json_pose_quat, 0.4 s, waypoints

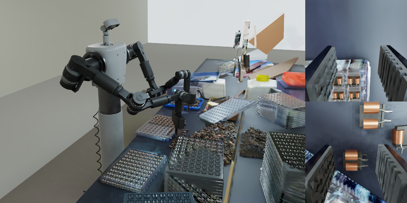R 532 -43 33, 1 1 -100, 57 -82 0, 33. L 511 255 91, 0 -1 -100, 99 -12 0, 33. Camera 945 -1677 874, -32 88 -34, 94 34 0
{"right": {"position": [0.532, -0.043, 0.033], "rotation": [0.001, -0.955, -0.297, -0.006], "gripper": 0.033}, "left": {"position": [0.511, 0.255, 0.091], "rotation": [0.002, 0.749, 0.663, -0.004], "gripper": 0.033}}

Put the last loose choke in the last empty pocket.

{"right": {"position": [0.532, -0.043, 0.022], "rotation": [0.000, -0.955, -0.297, -0.003]}, "left": {"rotation": [0.002, 0.748, 0.664, -0.004], "gripper": 0.032}}
